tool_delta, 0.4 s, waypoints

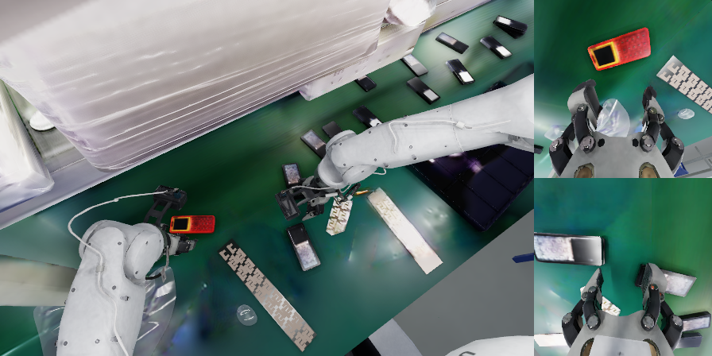R 99 726 245, -37 91 -17, -42 -1 91, 71. L -219 685 143, 7 96 27, 97 0 -25, 73. Camera 768, 1 91 42, 100 -1 0

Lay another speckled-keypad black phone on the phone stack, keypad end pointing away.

R492525495479499548501 L500500500500500500499
